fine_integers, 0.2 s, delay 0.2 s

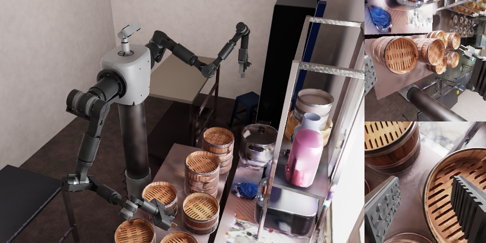R 473 -514 221, 48 38 -79, 61 -79 -1, 42. L 590 404 636, 12 -67 -74, -5 -74 67, 80. Camera 877 -1473 1540, -29 77 -56, 94 35 0
47316,-51394,22072,-26353,-8908,-8946,4187,59036,40409,63640,24046,-43,1706,8000

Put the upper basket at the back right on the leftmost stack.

47585,-51286,20073,-26372,-9069,-8954,3527,59061,40192,63824,24096,-156,1777,8000
